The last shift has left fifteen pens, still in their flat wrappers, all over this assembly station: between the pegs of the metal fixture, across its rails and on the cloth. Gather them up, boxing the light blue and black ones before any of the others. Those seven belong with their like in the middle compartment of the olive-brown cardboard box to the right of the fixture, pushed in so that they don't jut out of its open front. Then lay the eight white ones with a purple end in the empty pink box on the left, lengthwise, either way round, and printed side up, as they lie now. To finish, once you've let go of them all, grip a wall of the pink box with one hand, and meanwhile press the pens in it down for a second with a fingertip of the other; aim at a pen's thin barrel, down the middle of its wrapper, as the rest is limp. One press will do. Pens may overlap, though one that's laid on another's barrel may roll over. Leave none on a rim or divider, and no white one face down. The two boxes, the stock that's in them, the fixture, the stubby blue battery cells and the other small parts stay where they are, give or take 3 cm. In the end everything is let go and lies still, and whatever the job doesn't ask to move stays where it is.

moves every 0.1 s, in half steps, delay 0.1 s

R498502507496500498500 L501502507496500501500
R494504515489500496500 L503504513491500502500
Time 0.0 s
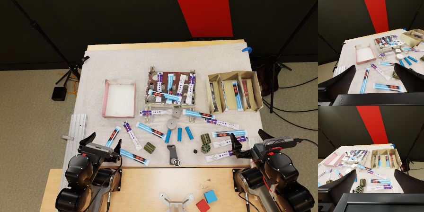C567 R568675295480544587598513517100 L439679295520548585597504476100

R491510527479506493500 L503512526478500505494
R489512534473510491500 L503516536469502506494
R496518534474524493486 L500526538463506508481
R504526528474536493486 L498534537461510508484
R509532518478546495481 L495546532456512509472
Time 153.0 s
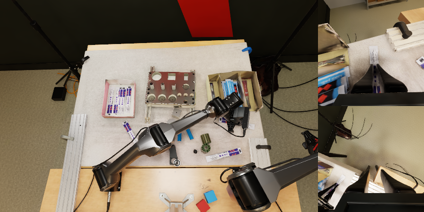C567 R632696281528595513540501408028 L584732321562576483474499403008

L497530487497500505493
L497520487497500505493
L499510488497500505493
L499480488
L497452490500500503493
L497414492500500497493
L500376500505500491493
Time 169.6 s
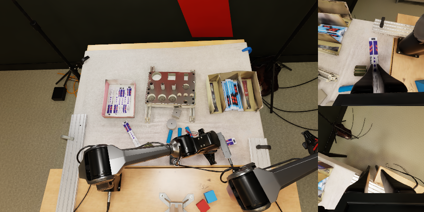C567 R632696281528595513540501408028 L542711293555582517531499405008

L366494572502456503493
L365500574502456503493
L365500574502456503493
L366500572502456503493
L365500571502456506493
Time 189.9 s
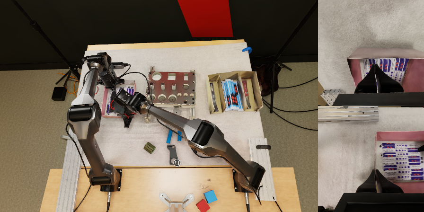C567 R442723330454589505502496600002 L425728369501600496600499501000

R499510498 L500508500
R499510498 L500508500
R499510498 L500506500
R500510497 L501504502
R500508497
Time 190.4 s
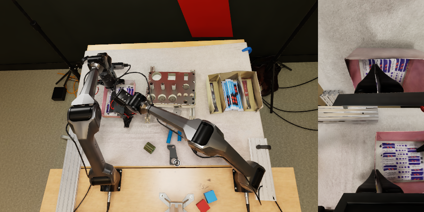C567 R441723330453588505502495600002 L425729369501600496600499501000

R502508496
R502506496
R502506496
R503506498
R502506496
R500506497
R500504497
R500504497
R500504497
R502504499
R502504499
R500504497
R502504499
R502504499
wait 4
L500506500
L500512500
L500524500
L499532498
L499534496
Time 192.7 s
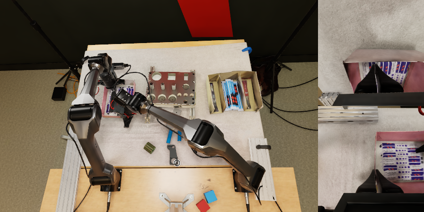C567 R441723330453588505502496600002 L425731370501600497600499501000

L499528496
L501526494
L501524494
L501524494
L501524494
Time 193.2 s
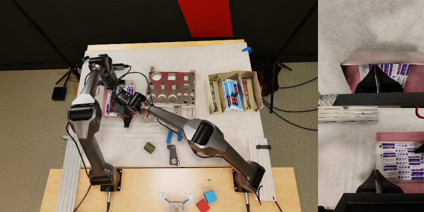C567 R441723330453588505502496600002 L425732370501600497600499501000

L501524494
L501524494
L501524494
L501524494
L501524494
L501524494
L501524494
L501524494
L501524494
L501524494
L501522494
L501522494
L501524494
L501524494
L501524494
L499522493
L501522494
L501524494
L501524494
L501496494
L501470494
R500500500499500498528 L497426492502500499514
R500500500500500500528 L492384493504500499507
R500496500502500499520 L473362488523500500517
R495470509508500504500 L453358486538500500512
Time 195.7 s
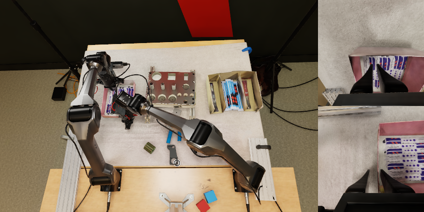C567 R443729328457590501503500600029 L424721369500600499600500501012

R496436514508500507500 L449384484541500501518
R504418515508500507500 L456412486536500500511
R529392508508500507500 L478448492522502498506
R552374502508500507500 L496470495512504496500
R591388492508500507500 L506482498505504496500
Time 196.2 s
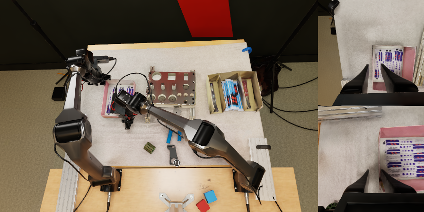C567 R446718326456590501502500600029 L414706367499598519600501502030

R617412487507500505500 L507486499
R608440489505500503500 L507484499
R585454494507500505500 L506484498
R542464502506500508500 L504484499
R516472508506500508500 L504488499
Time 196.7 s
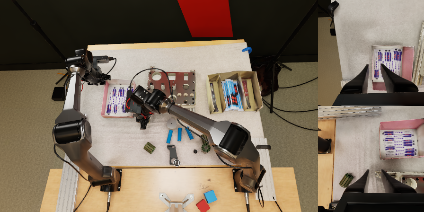C567 R466707322457590502503500600029 L415705367500598520600500501030

R500476513506498508500 L502494499
R497478512506498508500
R497478512506498508500
R497478512505500506500
R499482511505500506500
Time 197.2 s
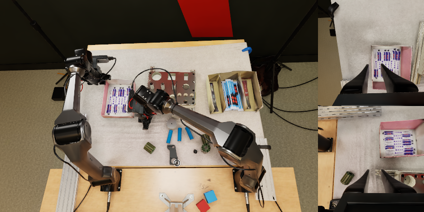C567 R466706323455589502503499600029 L415704367501598520600499501030

R498488507
R498492504
hold
hold
hold
